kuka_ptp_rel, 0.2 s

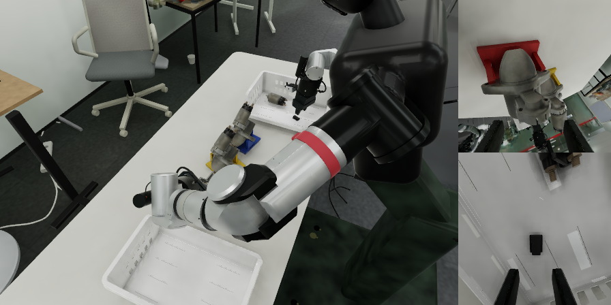R joints 1 -47 4 -101 -40 70 -55, 216 -403 69, 8 -3 -100, -39 -92 0, 35. L joints -52 63 -59 -63 137 53 48, 380 237 157, 10 -71 -70, 89 -25 38, 65. Camera 41 691 913, 31 -61 -73, -89 -45 0

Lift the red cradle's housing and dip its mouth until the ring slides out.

R: PTP_REL {A1 0.21, A2 -0.38, A3 -0.37, A4 -1.00, A5 -0.31, A6 0.74, A7 0.40}
R: GRIP(36.0)
L: PTP_REL {A1 0.37, A2 -0.36, A3 1.64, A4 -0.22, A5 -2.26, A6 0.47, A7 10.06}
L: GRIP(60.8)
